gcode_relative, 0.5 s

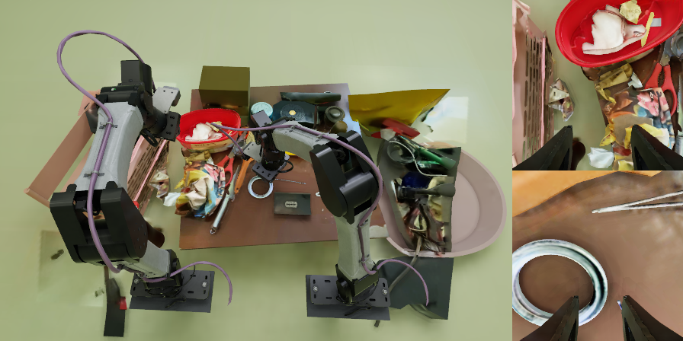R 330 -15 32, 4 7 -100, 82 -57 -1, 29. L 359 255 214, 42 -7 -91, -18 -98 -1, 39. Camera -107 9 850, 48 1 -87, 4 -100 0

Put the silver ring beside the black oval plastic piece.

T1 G91 G1 X0.0 Y-0.1 Z0.9 A0.0 B0.0 C0.0 S28.1
T2 G91 G1 X0.0 Y0.0 Z0.0 A0.0 B0.0 C0.0 S39.9
